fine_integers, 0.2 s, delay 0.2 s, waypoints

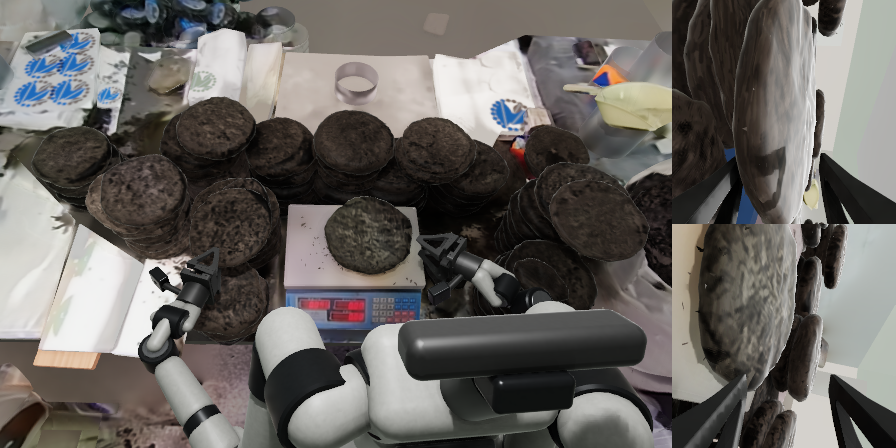R 334 -107 271, 62 71 -32, 20 25 95, 51. L 349 368 218, 92 -31 -22, 21 -7 97, 48. Camera -62 157 1079, 50 -7 -87, -6 -100 5
33390,-10653,27134,7783,21277,15125,5076,34880,36825,21843,15349,10973,8784,4770

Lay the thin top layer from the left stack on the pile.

32558,-15861,29805,8229,20369,15167,5065,35314,36805,21697,15319,10998,8819,4468
